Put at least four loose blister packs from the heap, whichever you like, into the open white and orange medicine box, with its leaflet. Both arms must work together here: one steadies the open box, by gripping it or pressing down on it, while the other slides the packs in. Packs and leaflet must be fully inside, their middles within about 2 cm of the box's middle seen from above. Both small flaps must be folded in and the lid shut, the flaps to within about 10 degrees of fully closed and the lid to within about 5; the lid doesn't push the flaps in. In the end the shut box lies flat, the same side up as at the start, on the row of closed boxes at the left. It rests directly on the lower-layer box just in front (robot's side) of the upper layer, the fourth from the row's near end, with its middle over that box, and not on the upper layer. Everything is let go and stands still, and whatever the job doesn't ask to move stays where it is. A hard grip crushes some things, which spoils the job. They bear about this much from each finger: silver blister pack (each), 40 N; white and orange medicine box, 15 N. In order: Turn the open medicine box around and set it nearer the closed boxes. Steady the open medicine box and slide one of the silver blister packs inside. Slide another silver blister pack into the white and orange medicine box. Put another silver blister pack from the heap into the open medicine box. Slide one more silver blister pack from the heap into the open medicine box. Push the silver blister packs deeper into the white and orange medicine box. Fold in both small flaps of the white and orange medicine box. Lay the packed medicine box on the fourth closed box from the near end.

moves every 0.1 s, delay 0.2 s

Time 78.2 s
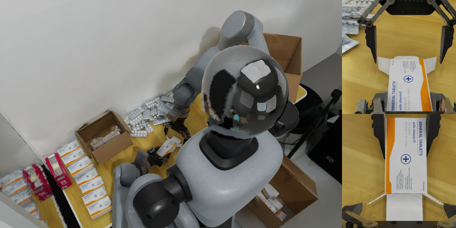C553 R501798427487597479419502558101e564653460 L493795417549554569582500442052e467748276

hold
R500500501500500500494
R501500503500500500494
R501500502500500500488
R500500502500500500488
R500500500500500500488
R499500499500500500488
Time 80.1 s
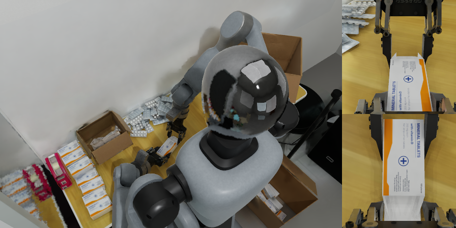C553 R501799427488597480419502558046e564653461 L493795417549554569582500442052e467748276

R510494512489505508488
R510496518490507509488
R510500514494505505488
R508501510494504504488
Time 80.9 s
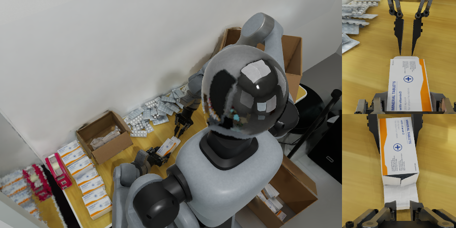C553 R504795432467586461424501566015e584658463 L493795417549554569582500442052e467748276

R506501507495504503500
R506501506495503503500
R505501507496503503500
R504501505498502502500
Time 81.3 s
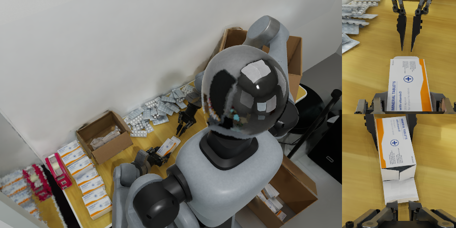C553 R506795434460581457428502569013e589661462 L493795417549554569582500442052e467748276

R503501503e507504499
hold
hold
hold
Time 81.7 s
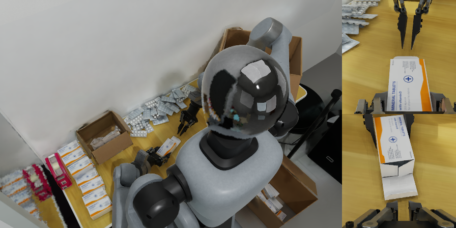C553 R507795436458579455429502570013e592663462 L493795417549554569582500442052e467748276

hold
R497501496503497497500
R493502491506494494500
R486500483509491493500
R484500481510489492500
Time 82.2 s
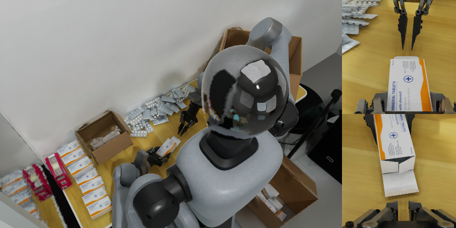C553 R507796436461582457428502569013e590662462 L493795417549554569582500442052e467748276

R485500479509490493500
R487501483509492494500
R491501486505496496500
R492499488503498498500
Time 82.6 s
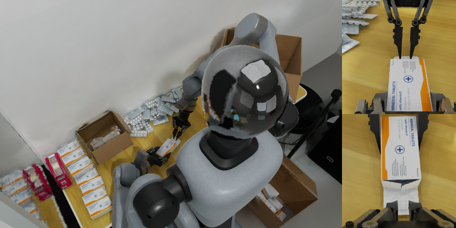C553 R502798429476591466420502560013e576658463 L493795417549554569582500442052e467748276

R496500494
R496499494
R499498499498500501500
R501497501497500502500
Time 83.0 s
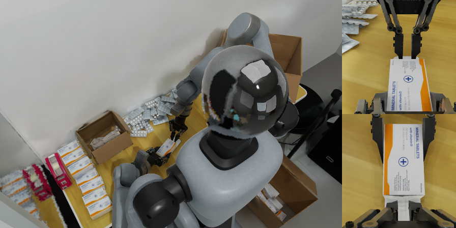C553 R500798426480593469419502558013e570657462 L493795417549554569582500442052e467748276

R505496508494502505500
R510495513492504507500
R509499512496504503500
R508501511496505503500
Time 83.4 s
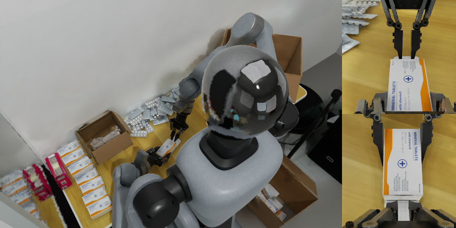C553 R500796427475589463419501559013e575658463 L493795417549554569582500442052e467748276

R507499509494505505500e526510500
R509501513495506504500
R505500509496505503500
R502499505498503502500
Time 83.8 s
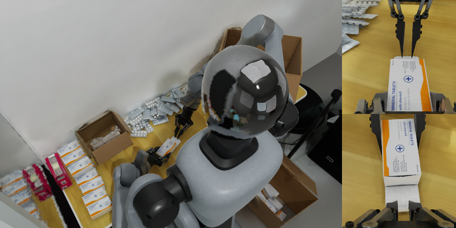C553 R504796432467585459423501564013e584660463 L493795417549554569582500442052e467748276

R502499504498503502500
R503499504497503502500
R504500506497503502500
R504500507498503503500
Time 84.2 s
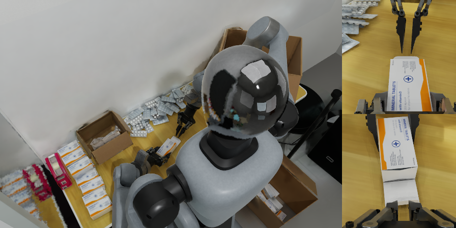C553 R505795434462582457426502568013e589662463 L493795417549554569582500442052e467748276

R504500506497504503500
R503501504498502501500
R502502502
hold
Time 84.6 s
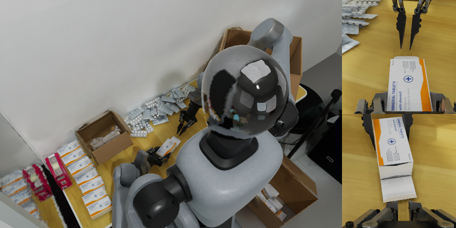C553 R506795436458579455429502571013e593664462 L493795417549554569582500442052e467748276

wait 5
R500505499498502503500 L500494500
R500511498495503505500 L500489500
R501512498495503504500 L500486500
R498509498496503504500 L498488500
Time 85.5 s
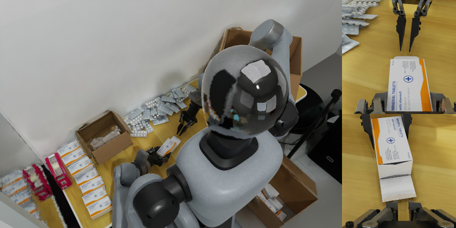C553 R506796435455576454430502571013e594666462 L493793417549554569582499442052e467748276

R493502495498502503500 L498493500
R494498493e493496501 L498497500
R493489493e494489501 L498499500
R495485492 L498499500
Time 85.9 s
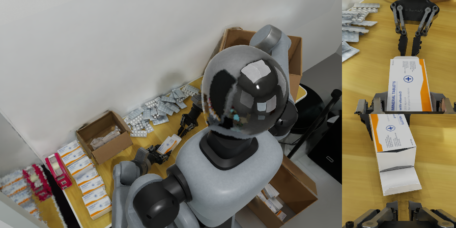C553 R505799434450572452432502573013e594670462 L494790417549554569582499442052e466748276

R495483492 L498499500
R495483493
R495485492
R494487491
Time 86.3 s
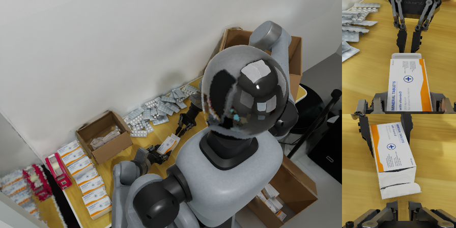C553 R503794431450572452432502573013e593666462 L494790417549554569582499442052e466748276

R494490491
R494492493
R497495497499498501500
R499498501499496501500
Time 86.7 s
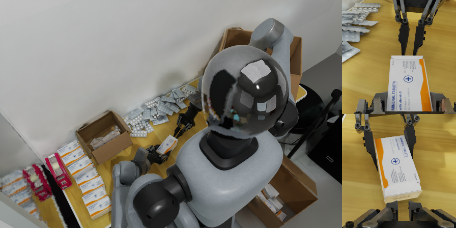C553 R501790428451572452432502573013e593664462 L493790417549554569582500442052e466748276

R501507507499492502500 L500501500
R502512507498489503500
R502511508499492502500 L500502500
R500510506499495501500 L500505500
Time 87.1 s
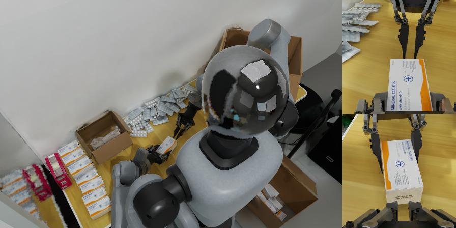C553 R502790427454569445425502566013e591665463 L493790417549554569582500442052e466748276

R498509503499496501500 L500507500
R498508502499496501500 L501507500
R498506501500497501500 L501507500e507502500
R498506501500498501500 L502506500
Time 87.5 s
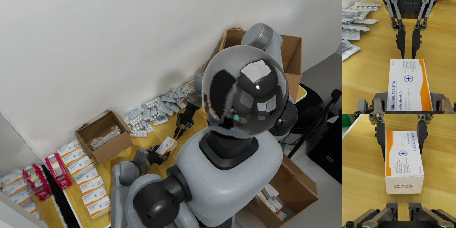C553 R502794429457568440420502560013e586670464 L493791417549554569582500442052e466748276

R499503500 L501506500
L501507500
L501507500
L501505500
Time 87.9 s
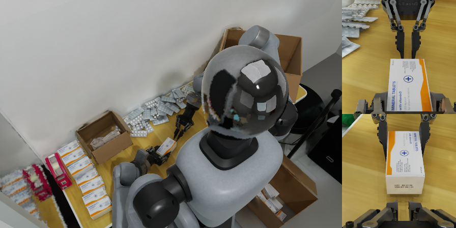C553 R502796429458567439418502558013e584672464 L493793417549554569582500442052e467748276

L501503500
L502502500
L502501500
L502501500
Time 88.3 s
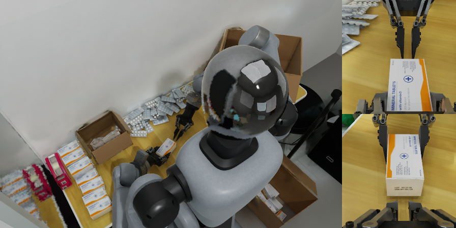C553 R502796429458567439418502558013e584672464 L493794417549554569582500442052e468748276

L502501500
hold
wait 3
R500500500500500500540 L500500500500500500514
R500500500500500500540 L500500500500500500512
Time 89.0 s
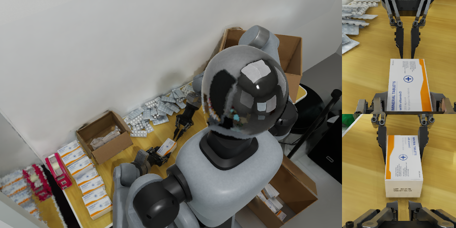C553 R502796429458567439418502558013e584672464 L493794417549554569582500442052e468748276

R500500500500500500540 L500500500500500500508
R500500500500500500522
R500500500500500500510
hold
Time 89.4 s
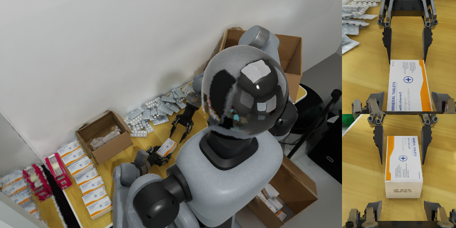C553 R502796429458567439418502558058e584672464 L493794417549554569582500442063e468748276

hold
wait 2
R494501492 L493492489
R488502484 L485484479
R491500485 L487488485
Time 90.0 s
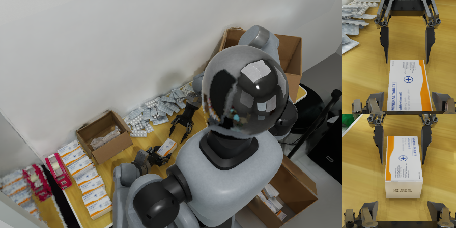C553 R502796429458567439418502558063e583672464 L493794416549554569582499442063e468748275

R493500486498499500500 L487487486502498500500
R490502485 L484483479503496499500
R491502486 L483487481502496500500
R496500492 L484488486505493499500
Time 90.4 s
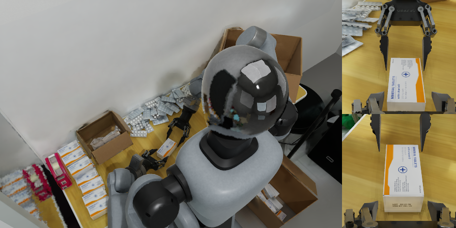C553 R498797423458566438418502557063e581673464 L488789409548553570583499444063e468743268

R499500497 L481488485508489497500
R499500498e492496500 L481491482509486496500
R499500498e491495500 L482492485509486496500
R502501499 L489496490505492497500
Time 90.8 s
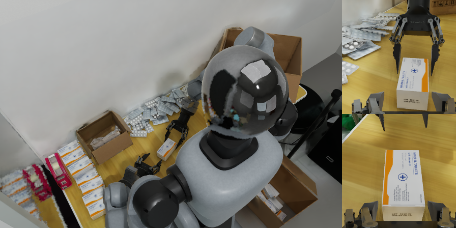C553 R496797421458566438418502557063e579673464 L481784402539544580589502455063e475737257

L489497492504493498500
L488495492505492498500
L490498490504492498500
L490497493503494499500
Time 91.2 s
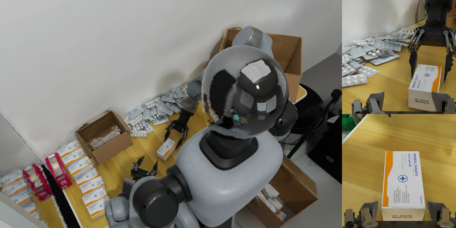C553 R496797421458566438418502557063e578673464 L476781398530535589595501468063e486732250

L494498496502497499500
L494498497502497499500
L494499496502496499500
Re494497500 L494499496502496499500
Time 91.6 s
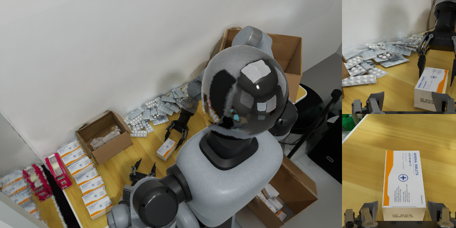C553 R496797421458566438418502557063e577672464 L473780396524530592597501475063e491730248

Re494497500 L494498496502496499500
L494498496502496499500
L495499496502497499500
L496500498
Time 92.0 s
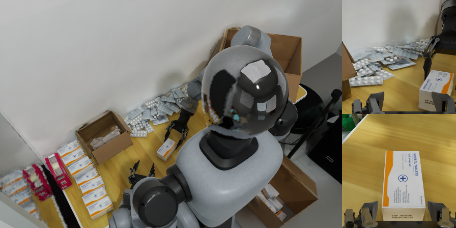C553 R496797421458566438418502557063e576672464 L472780394519527594598500480063e495729247

L497500499
L498499500
hold
hold
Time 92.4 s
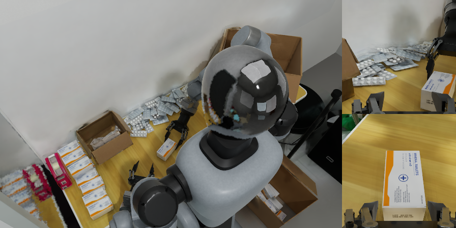C553 R496797421458566438418502557063e576672464 L471780393518525595598500482063e496728247

hold
R500500500500500501495
R500500500500500501495
R501501500500500500492
R501500500500500500492
R500500500500500500492
R500500500500500500492
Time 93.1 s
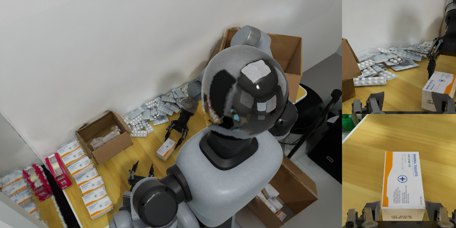C553 R496797421458566438418502557057e576671464 L471779393517525595598500482063e496728247

R500500500500500500492
R500500500500500500492
R500500500500500500495
R500500500500500500495
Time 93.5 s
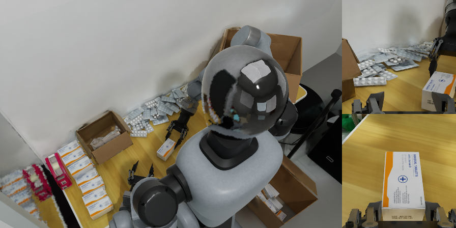C553 R496797421458566438418502557052e576671464 L471779393517525595598500482063e496728247

R497494497500501500506 L490500493498496500500
R494487494 L481500486496491499500
R485483489500502500500 L475499480495489499500
R478483487500503501500 L473498479495488499500e509480487
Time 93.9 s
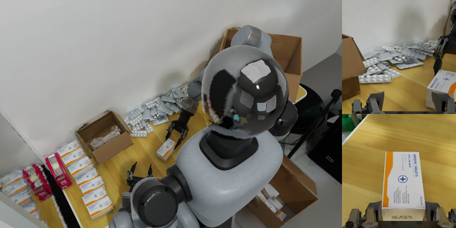C553 R496796420458566438418502558052e576671464 L468780392513527595599499487063e498726245

R480486487499502501500 L478498483496490500500e503483488
R476490486500504501500 L481498484496491500500
R469492484500506501500 L476498482496490499500
R469490480499505501500 L476498481496489499500
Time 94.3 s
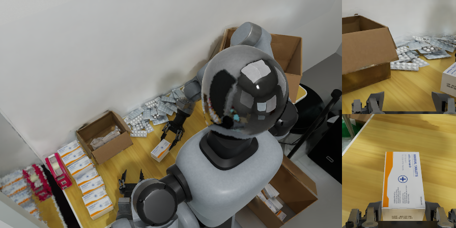C553 R489791416455566440421502562052e575668464 L457779384498534594600497503063e502719241

R469492481500505500500 L476498481496489500500e503484491
R468494480500505500500 L476498481496489499500e499483490
R466493478499505501500 L476499481495490499500
R467494479499506501500 L476498482495490499500
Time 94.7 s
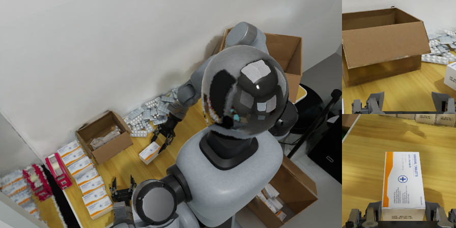C553 R476788410449566445428502569052e570668463 L447779376483540590598496521063e507713238

R467494480500506500500e476501496 L476497482496489500500
R468493479500505500500e474500495 L475498481496489500500e499488494
R467493479500505501500 L476499481496489499500e493487492
R467493480500505501500 L478498483495491499500
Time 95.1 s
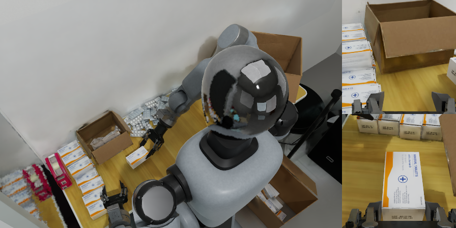C553 R463787403444566450435502576052e561669462 L436779367469546583593497537063e510709237

R468494479499505500500 L478498483495491499500
R467494478499504501500 L480497486497491500500
R467496479500504501500 L484498488498493500500e495495496
R468497480500504500500 L486499489497494500500e490493494
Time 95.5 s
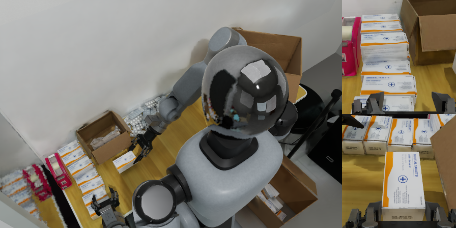C553 R450784396440566455441502581052e552671460 L426778360458552574586499550063e509706235

R468496478 L492499494498497500500
R468497478
R467498478
R469498479 Le489494495
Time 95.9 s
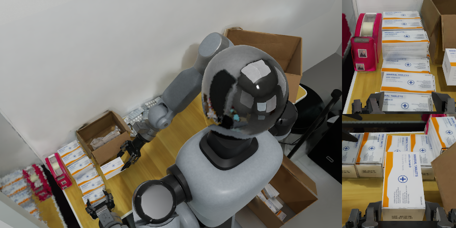C553 R437784387438566457445502583052e543675456 L422778356452554569582500557063e508705235

R472498481e483515490 Le487493495
R476499485e487514491 L503501501
R480498487
R487498492
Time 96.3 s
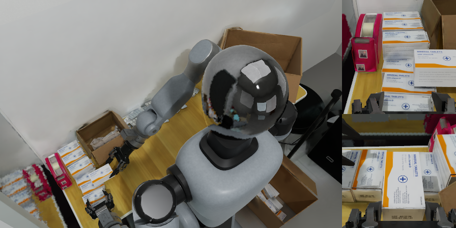C553 R427784379438566457445502583052e534679452 L421778356452554569582500557063e506704234

R490498494
R490499494
R489499493 Le491496497
R491499494 Le492496497
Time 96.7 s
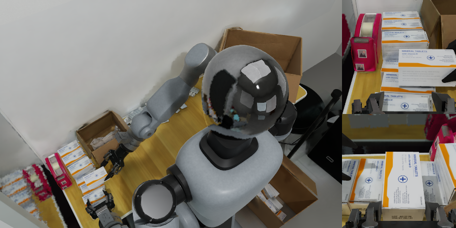C553 R422784376438566457445502583052e531681449 L422778356453554569582500557063e505703233

R492499495
R493498495
R493498495
R492498496
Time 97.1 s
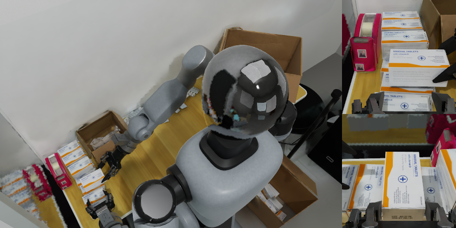C553 R419784374438566457445502583052e529682448 L422778356453554569582500557063e504702233

R494498496
R496498497
R498499498
R498499499
